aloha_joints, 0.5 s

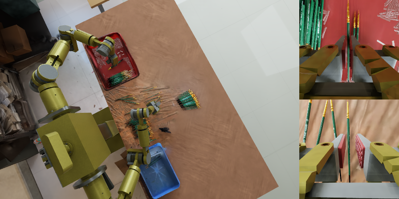R joints -54 114 -157 65 9 -91 -119, 510 -4 27, 30 5 -95, 16 -99 -1, 16. L joints -124 -41 142 -115 -67 101 117, 341 452 63, -20 -3 -98, -15 99 0, 4. Camera 426 -26 1287, 4 7 -100, 89 -46 0
[-2.173, -0.720, 2.483, -2.003, -1.165, 1.763, 2.050, 0.04, -0.945, 1.997, -2.739, 1.138, 0.156, -1.595, -2.080, 0.19]

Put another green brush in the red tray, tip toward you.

[-2.144, -0.726, 2.495, -1.982, -1.132, 1.734, 2.060, 0.00, -0.947, 1.998, -2.742, 1.118, 0.156, -1.574, -2.089, 0.21]
